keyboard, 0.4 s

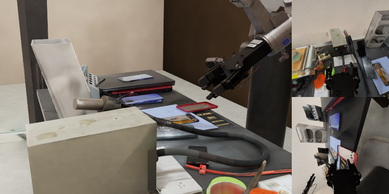R 231 325 1100, -74 51 -43, 45 86 26, 41. L 139 170 627, -80 57 -18, -21 2 98, 70. Camera 384, 0 30 95, 100 0 0

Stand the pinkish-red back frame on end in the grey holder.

R> d26 f12 w16 k1 q1 j2
